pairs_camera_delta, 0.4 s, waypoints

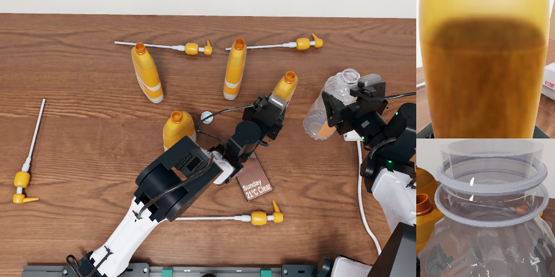R 297 -107 793, -38 -74 56, 92 -33 18, 70. L 183 -99 915, 60 -73 33, 80 57 -20, 40. Camera 916, 2 -36 -93

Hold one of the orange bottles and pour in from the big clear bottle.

R: position x=-28 y=-22 z=-7 rotation rx=-2.8 ry=+19.8 rz=-7.2 grip=-41 | L: position x=+0 y=+0 z=+0 rotation rx=+0.0 ry=+0.0 rz=-0.2 grip=-40
